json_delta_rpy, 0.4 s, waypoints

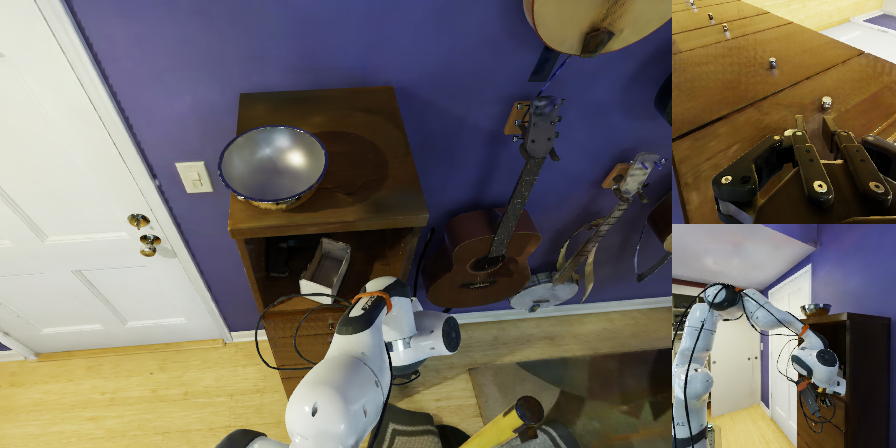R 554 -113 179, 41 54 -73, -4 82 58, 22. Camera 94 -65 1204, 61 -2 -79, -3 -100 0

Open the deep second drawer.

{"arm": {"position": {"x": -35.4, "y": 12.2, "z": -64.2}, "rotation": {"roll": 0.0, "pitch": 0.0, "yaw": 1.0}, "grip": 0.40}}
